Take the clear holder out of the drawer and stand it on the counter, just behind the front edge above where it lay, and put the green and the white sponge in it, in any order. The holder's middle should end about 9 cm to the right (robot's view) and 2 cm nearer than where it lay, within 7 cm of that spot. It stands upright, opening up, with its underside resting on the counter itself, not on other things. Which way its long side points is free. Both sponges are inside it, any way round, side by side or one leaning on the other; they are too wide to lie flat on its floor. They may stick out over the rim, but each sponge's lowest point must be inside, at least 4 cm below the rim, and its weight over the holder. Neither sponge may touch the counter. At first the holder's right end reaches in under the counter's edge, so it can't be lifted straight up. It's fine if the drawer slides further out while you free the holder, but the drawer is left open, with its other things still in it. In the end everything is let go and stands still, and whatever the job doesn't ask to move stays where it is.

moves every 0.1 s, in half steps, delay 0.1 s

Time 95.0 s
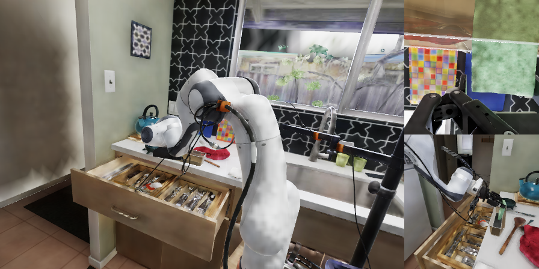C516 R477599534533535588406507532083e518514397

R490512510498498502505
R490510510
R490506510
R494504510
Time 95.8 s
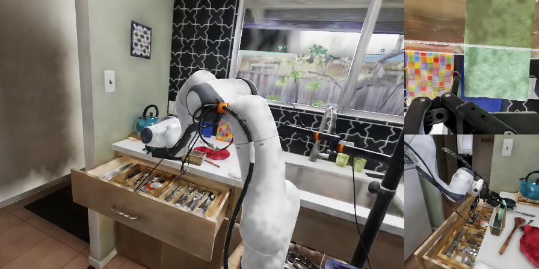C516 R475600535531536588405506531088e517516398

hold
hold
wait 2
R494476464
R489450430
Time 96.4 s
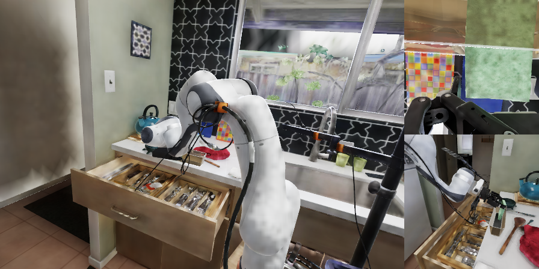C516 R476600535531536588405506531088e517515398

R517444420488500502500
R555444418476502506500
R579456431472502506500
R595466439468502508500
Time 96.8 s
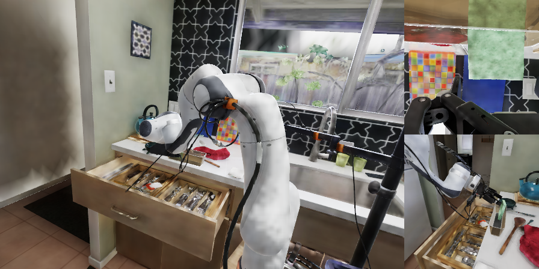C516 R476594528531542586405504532088e522511394

R604478445466500508500
R600484447466498510500
R600488447466498510500
R600490447464498510500
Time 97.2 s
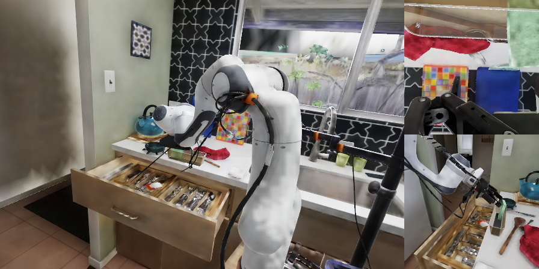C516 R489590524529556577406503533088e534504388

R594494447466498510500
R594500449466498512500
R596504449466498512500
R590508451466496510500
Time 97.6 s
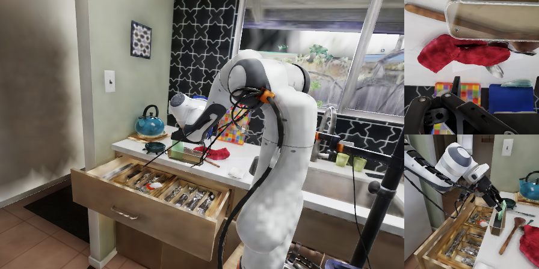C516 R503589520526570566406502534088e543501384

R592514451466496512500
R592518453466496512500
R588522455468496512500
R588528455468496512500
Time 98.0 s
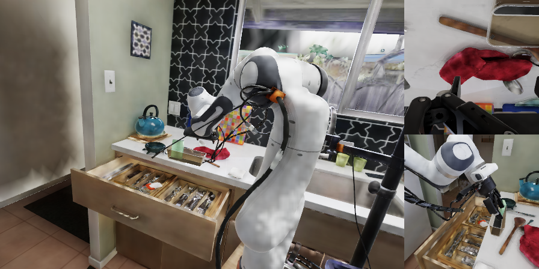C516 R516589516521582554406502535088e550500380

R588532455466496512500
R586534455466498512500
R588536455464498510500
R588538455464498510500
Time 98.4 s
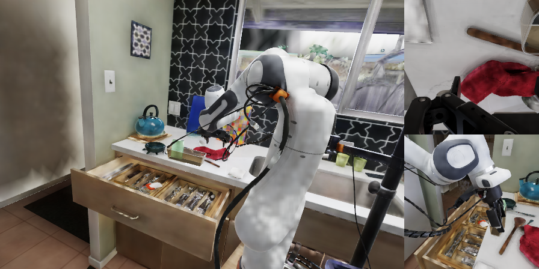C516 R530593513515590541406500535088e554499379

R584536457464498510500
R586534459464498512500
R584534463464498510500
R580532471466498510500
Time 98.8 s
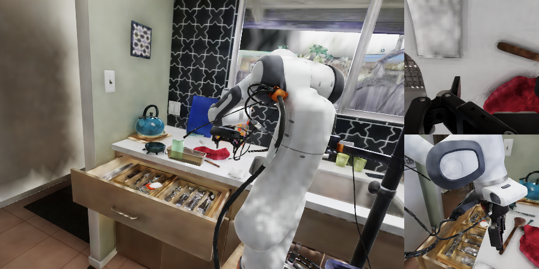C516 R543598508508596526407498536088e556499380

R556526480472498506500
R546524484476496504500
R538522484478496502500
R536520484478498502500
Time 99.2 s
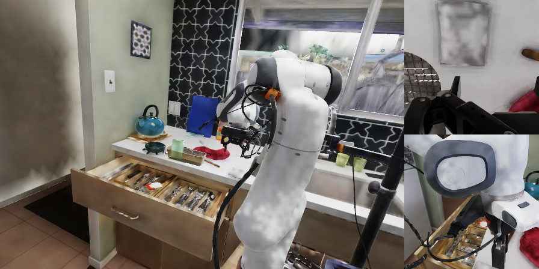C516 R553601506503599515407497536088e555500382

R536518486480498502500
R532516486482498502500
R526514488484498500500
R522512486486498500500
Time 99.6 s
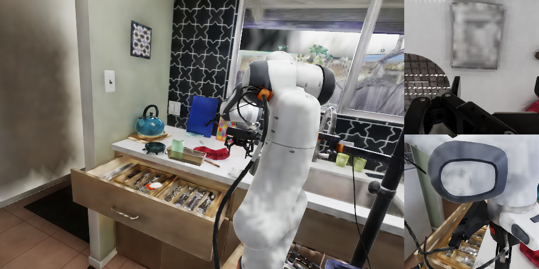C516 R559603505501600508407498537088e553501386

R518510486486498502500
R518510486486498502500
R518510486486498502500
R514508488488498500500
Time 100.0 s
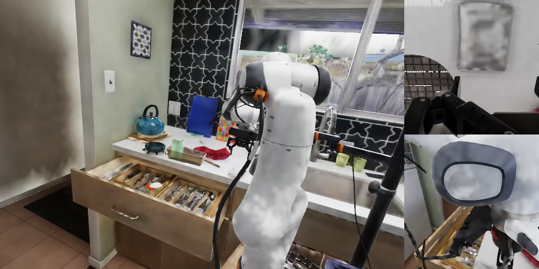C516 R561604505500600505407498537088e552501387

R508506488490498500500
R504504488492496500500
R502504488492496500500
R502504488492498500500
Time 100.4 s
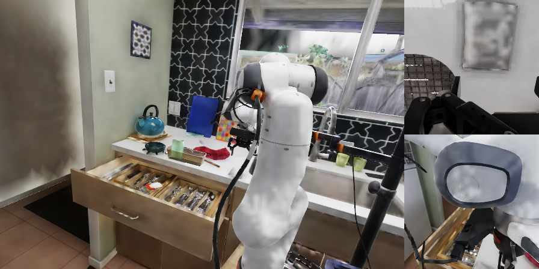C516 R562605505500600503407499537088e551502389

R502504488492498500500
R502502490494498500500
R500502494
hold
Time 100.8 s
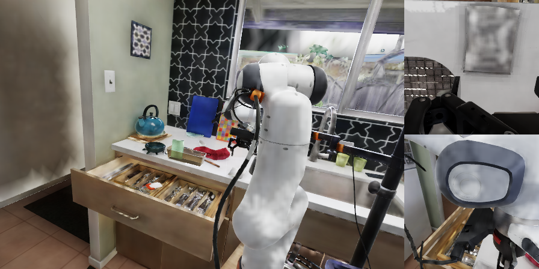C516 R562605503500600500407500536088e551502389

hold
hold
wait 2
R500530502500502500500
R502560502
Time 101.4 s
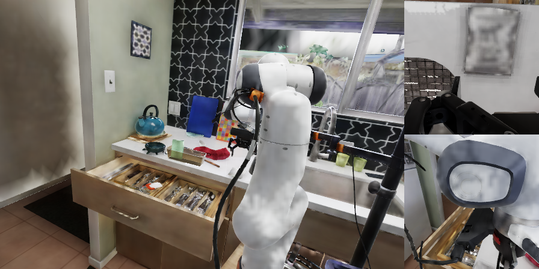C516 R562605503500600500407500536088e550502390

R504580504500504500500
R508592506
R508594506
R508578504
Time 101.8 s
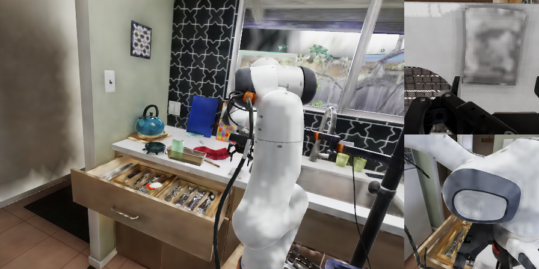C516 R562615503499600498407500537088e547504394

R504562504
R502540502
R500522502
R500512502506500500500
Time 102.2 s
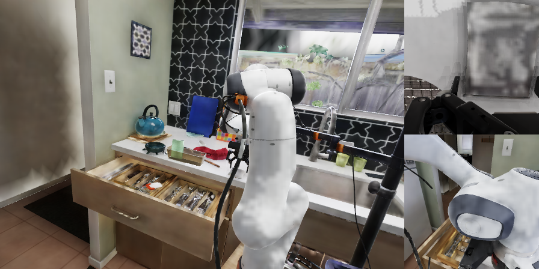C516 R563623503500600497407501537088e543506398

R500506502506500502500
R498506500506500502460
R498506500506500502460
R498506500506500502460
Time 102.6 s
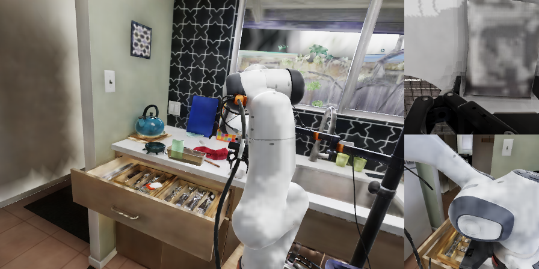C516 R563624504500600498407501538080e543506399

R496504496504500502460
R498504496502500502460
R498504496502500500460
R498504494500500500460
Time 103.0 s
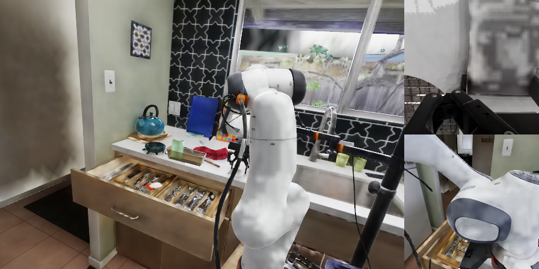C516 R563624504500600500407500538072e544506398

R500504494
R500504494
R500504494
R500504494
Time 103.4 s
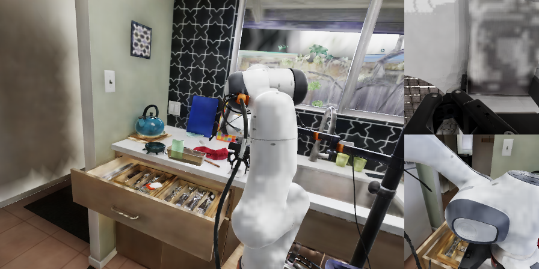C516 R563624504499600501407499538072e544506397

R490458498504500496490
R480410504510500494490
R460388512526500490490
R444376518538502488490
R432388517548502488490
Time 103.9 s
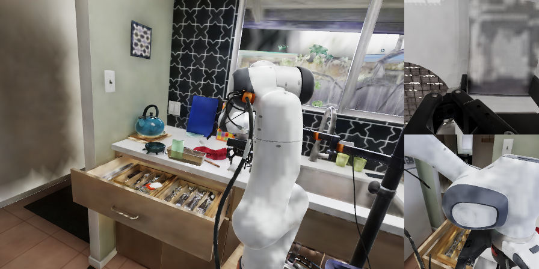C516 R560616506505600507407502536072e548503392

R426402513550502488490
R422412513552502488490
R424416517552504488490
R426422521552504488490
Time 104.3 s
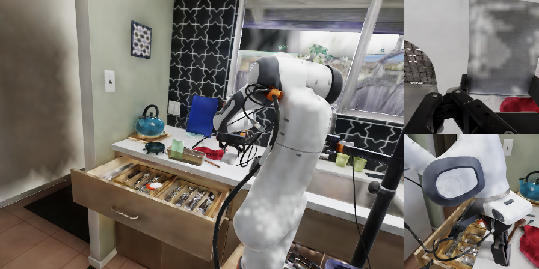C516 R549602510514594533406502534072e556499380

R432426525552504488490
R436434531550504488490
R438440535550506488490
R458454530538506490490
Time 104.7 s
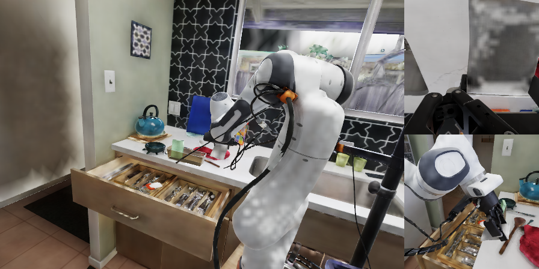C516 R535592513520581556405501532072e558499375

R456462536536508490490
R452464544536508490490
R448466550536508490490
R443468560538508488490
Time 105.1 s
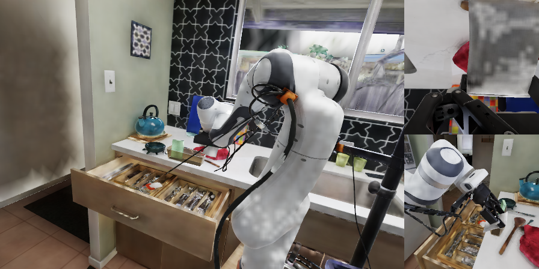C516 R524588515522569569405499531072e555499375

R439470567538510486490
R439472571538510488490
R455474562532510490490
R461474560528508492490
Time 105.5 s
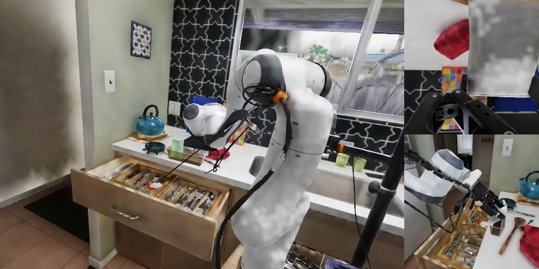C516 R514587519526556579405500531072e550499378

R468472556528508492490
R470468552526508494490
R472470548526508494490
R476470544522506496490
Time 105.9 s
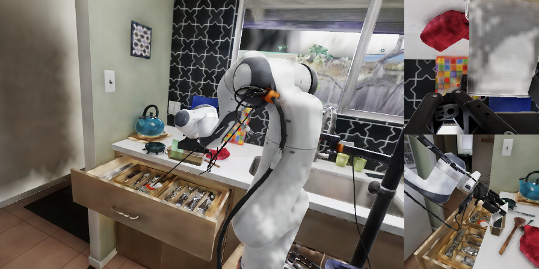C516 R508587522528548583405501531072e545500382

R480470542522506496490
R484470540520506496490
R486468540520506496490
R484470538520506496490
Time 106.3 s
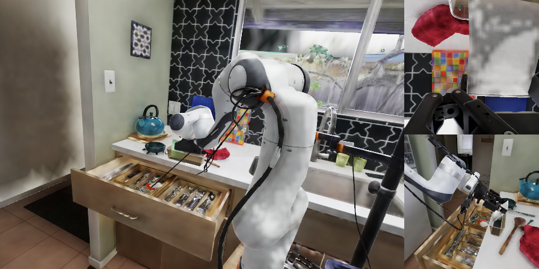C516 R504587524528544585405501531072e542501384

R486470538518506496490
R490470534516506498490
R496470532514506498490
R500470530514506500490
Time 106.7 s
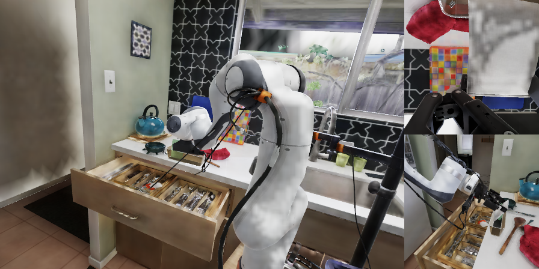C516 R502587525529541586405501531072e541502386

R502470530514506500490
R502470528514506500490
R502470528514506500490
R500476524510506500490
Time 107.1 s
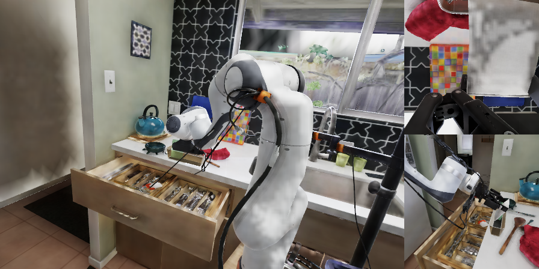C516 R502586526530539587405501532072e540502386

R500486518506504500490
R500494510
R502500504
hold
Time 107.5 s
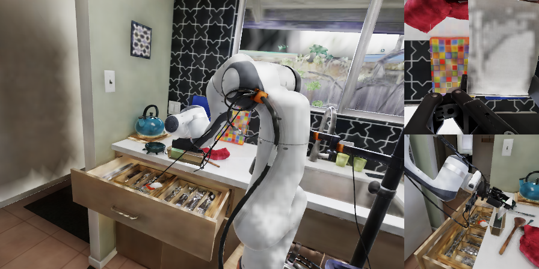C516 R502583529531536588406499534072e539503387

hold
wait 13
R500530494
R500554494
R500560494
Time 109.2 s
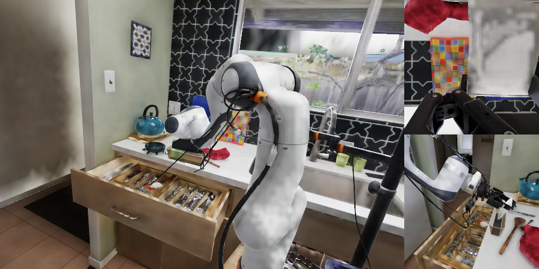C516 R502585528531536588406500534072e538503388

R498566500
R496560504
R496550508
R496544510
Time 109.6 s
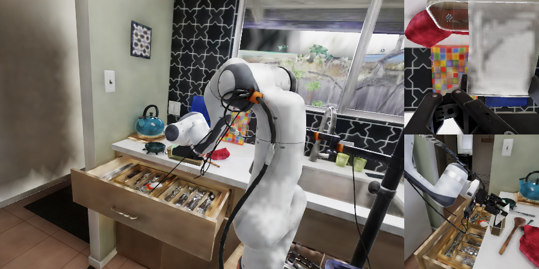C516 R503593527531536588406500533072e537504389

R496538510
R496534510
R496530510
R496526510
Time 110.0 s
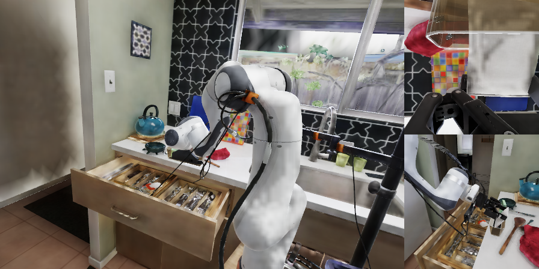C516 R503598527531537588406500533072e535505391

R496526510
R496526510
R496522510
R496518510502502500514
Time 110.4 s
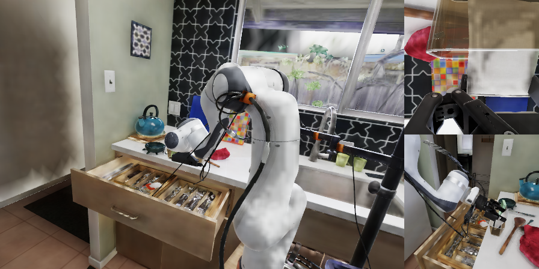C516 R503601527531537588406500533072e534506392

R496512510502502500514
R496508510502502500514
R494506510502500500508
R494506510
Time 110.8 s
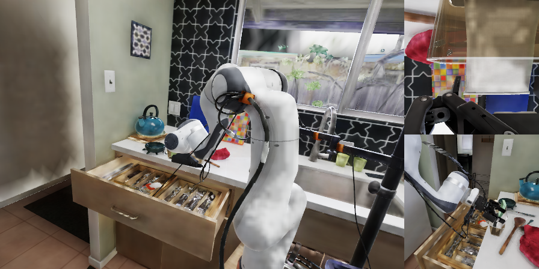C516 R503602527531537588406500533086e533506393

R494506510
R496504510
R496502508
R498500504
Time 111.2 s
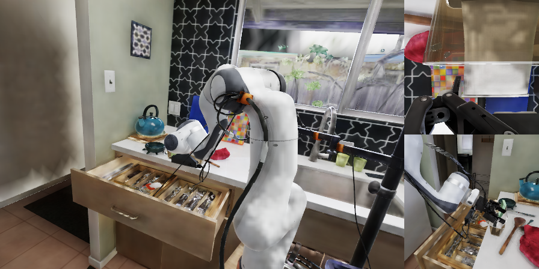C516 R502603528531536588406500533086e532507394

hold
hold
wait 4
R492482472
R484466444
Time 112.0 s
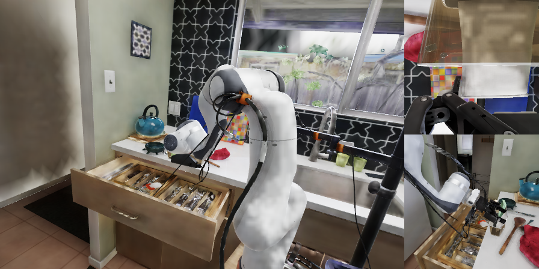C516 R502603528531536588406500533086e532507394

R475442420
R475426400
R479408392
R485400390494502498500
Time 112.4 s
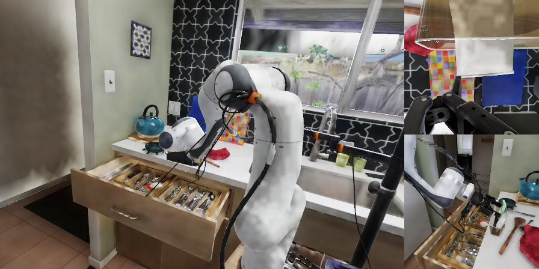C516 R496595521530534589405498533086e535504388

R497428414494502496500
R509460440492502496500
R518492462492502496500
R518508476492502496500
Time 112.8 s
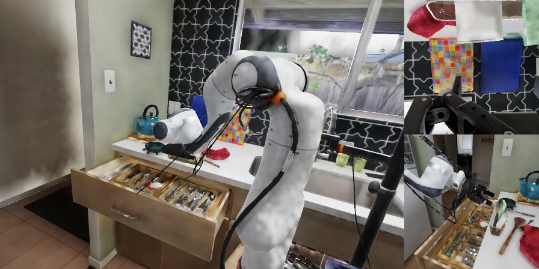C516 R493583512530533590405497533086e542500379

R514510480492502496500
R512508484492502496500
R508504486494502496500
R504498490
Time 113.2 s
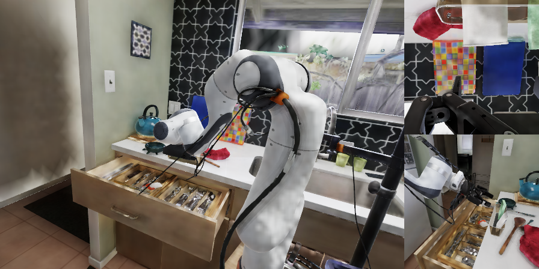C516 R495584510531535588406499534086e543500378

R502498494
hold
hold
hold
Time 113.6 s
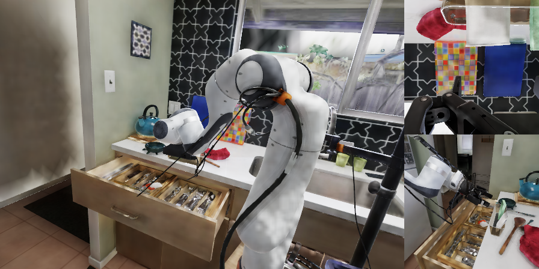C516 R495584509531536588406500534086e544500378

hold
hold
hold
hold
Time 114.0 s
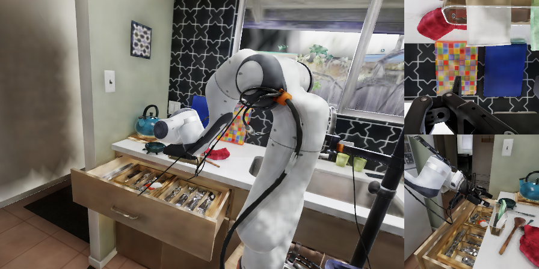C516 R495584509532536588406500534086e544500378

hold
hold
hold
hold
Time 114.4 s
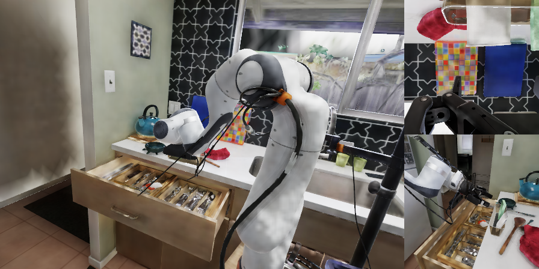C516 R495584509532536588406500534086e544500378

hold
hold
hold
hold
